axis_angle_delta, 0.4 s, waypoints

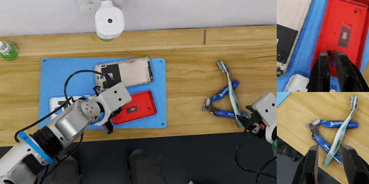R 237 -299 88, 48 43 -77, 65 -76 -2, 29. L 256 7 19, 24 -51 -83, -86 -51 6, 9. Camera 144 9 864, 18 -6 -98, 1 -100 6

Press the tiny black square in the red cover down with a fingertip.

right position: 0.0 0.0 0.0; gripper: 3.0
left position: -0.1 0.0 -0.4; rotation: 0.33 0.08 -0.94 0.5; gripper: 0.8
